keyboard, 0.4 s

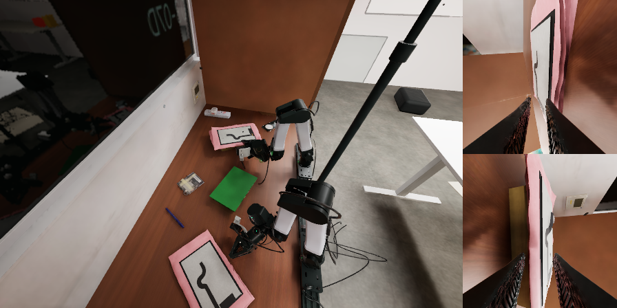R 71 756 792, -58 25 78, -5 -96 27, 40. L 7 779 198, -78 32 -54, 28 95 16, 20. Camera 835, 0 73 69, 100 0 0

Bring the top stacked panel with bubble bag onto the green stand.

R> x40 L> r8
